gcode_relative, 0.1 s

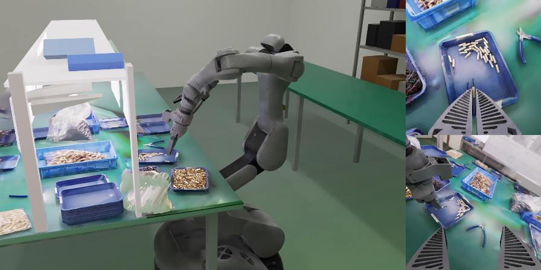R 366 -260 216, 76 2 -64, 34 -86 37, 119. L 486 -101 46, 30 -23 -93, -60 -80 0, 5. Camera 948 1693 812, -32 -88 -34, -94 34 0

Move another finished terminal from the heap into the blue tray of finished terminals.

T1 G91 G1 X0.0 Y0.0 Z0.0 A0.0 B0.0 C0.0 S119.3
T2 G91 G1 X-0.3 Y-1.0 Z-4.9 A0.0 B0.0 C0.0 S1.4
